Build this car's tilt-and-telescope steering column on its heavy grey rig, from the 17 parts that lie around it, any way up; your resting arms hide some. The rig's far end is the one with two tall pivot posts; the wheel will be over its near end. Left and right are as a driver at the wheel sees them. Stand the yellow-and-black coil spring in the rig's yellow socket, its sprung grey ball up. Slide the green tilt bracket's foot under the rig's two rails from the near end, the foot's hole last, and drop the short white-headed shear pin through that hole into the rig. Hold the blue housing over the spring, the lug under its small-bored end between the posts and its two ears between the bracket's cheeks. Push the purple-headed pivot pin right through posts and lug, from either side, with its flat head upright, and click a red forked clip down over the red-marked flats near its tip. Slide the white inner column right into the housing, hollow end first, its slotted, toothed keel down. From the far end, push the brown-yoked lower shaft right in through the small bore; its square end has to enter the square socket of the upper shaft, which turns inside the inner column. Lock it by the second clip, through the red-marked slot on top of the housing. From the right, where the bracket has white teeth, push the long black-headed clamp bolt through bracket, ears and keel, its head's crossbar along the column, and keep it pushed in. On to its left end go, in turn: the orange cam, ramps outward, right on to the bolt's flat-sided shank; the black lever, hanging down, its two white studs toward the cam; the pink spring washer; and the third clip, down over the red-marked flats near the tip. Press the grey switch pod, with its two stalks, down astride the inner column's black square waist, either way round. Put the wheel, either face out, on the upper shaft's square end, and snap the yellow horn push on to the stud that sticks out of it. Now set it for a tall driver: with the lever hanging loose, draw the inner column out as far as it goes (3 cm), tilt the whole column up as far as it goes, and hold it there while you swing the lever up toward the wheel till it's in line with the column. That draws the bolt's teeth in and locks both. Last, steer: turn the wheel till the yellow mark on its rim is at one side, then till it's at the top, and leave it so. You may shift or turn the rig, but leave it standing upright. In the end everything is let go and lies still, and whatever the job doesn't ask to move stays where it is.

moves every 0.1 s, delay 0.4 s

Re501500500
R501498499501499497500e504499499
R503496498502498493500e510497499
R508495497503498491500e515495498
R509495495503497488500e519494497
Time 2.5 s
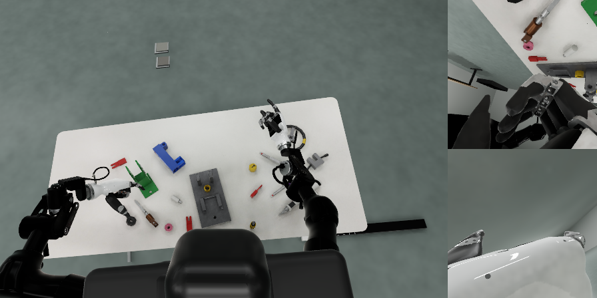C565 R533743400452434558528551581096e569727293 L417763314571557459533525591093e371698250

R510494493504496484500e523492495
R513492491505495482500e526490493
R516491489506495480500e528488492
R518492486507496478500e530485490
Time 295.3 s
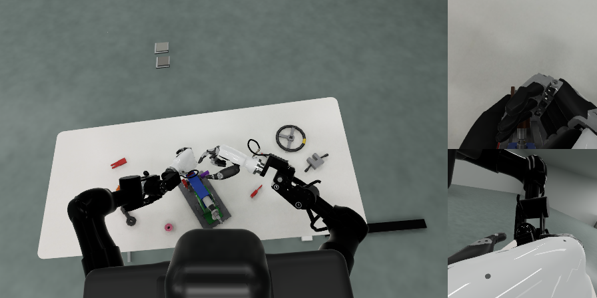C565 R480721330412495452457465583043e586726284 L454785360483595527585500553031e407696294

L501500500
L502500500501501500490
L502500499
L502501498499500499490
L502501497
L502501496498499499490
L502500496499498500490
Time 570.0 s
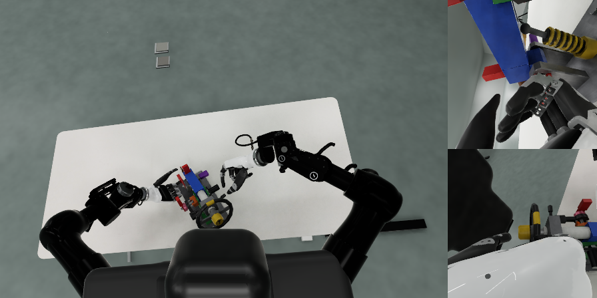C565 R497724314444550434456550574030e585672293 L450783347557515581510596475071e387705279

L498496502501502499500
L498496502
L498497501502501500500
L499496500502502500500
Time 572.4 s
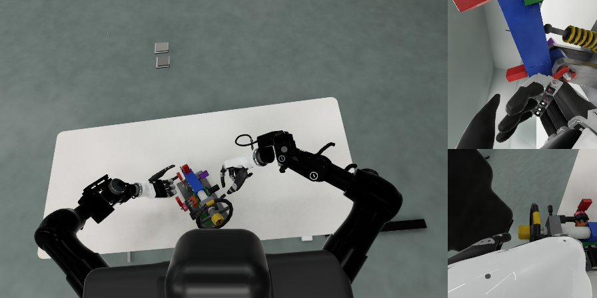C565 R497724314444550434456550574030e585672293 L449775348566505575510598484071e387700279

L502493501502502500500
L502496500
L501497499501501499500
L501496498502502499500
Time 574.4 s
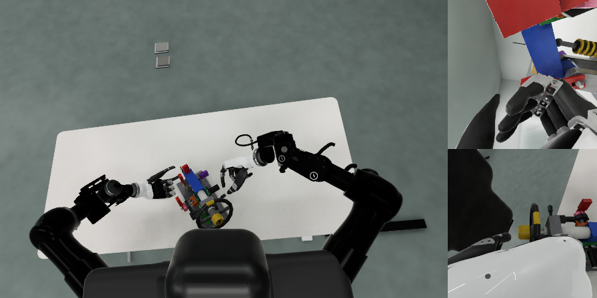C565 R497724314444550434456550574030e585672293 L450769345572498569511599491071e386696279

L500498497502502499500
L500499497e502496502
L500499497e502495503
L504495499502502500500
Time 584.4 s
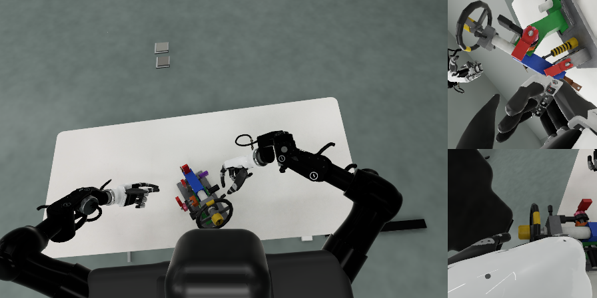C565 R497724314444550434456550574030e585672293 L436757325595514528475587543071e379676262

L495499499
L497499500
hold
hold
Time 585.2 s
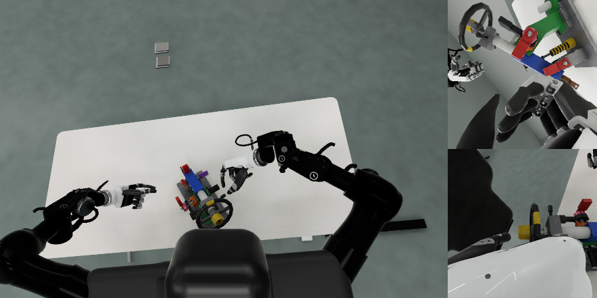C565 R497724314444550434456550574030e585672293 L434757324595514528475587543071e378676260

hold
hold
hold
hold
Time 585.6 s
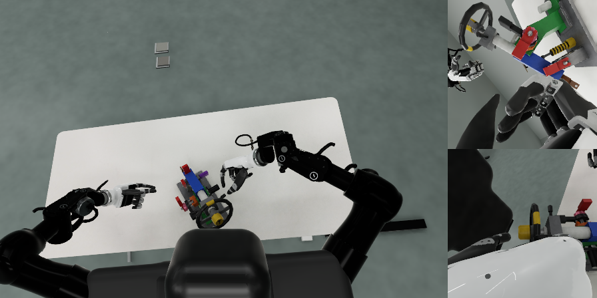C565 R497724314444550434456550574030e585672293 L434757324595514528475587543071e378676260

hold
hold
hold
hold
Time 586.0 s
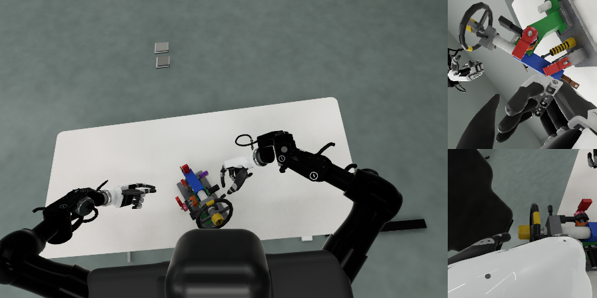C565 R497724314444550434456550574031e585672293 L434757324595514528475587543071e378676260

done
